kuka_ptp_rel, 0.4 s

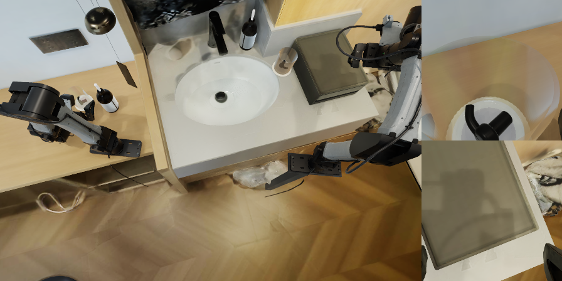R joints -13 77 99 -84 -6 -11, 275 -446 321, 48 0 -88, -1 -100 0, 98. L joints 85 101 24 -8 71 84, 177 579 37, 95 -6 -31, -6 -100 1, 98. Camera -237 13 980, 30 1 -95, 8 -100 2

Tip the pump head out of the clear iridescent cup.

L: PTP_REL {A1 -1.59, A2 1.54, A3 0.08, A4 3.37, A5 0.41, A6 -1.69}
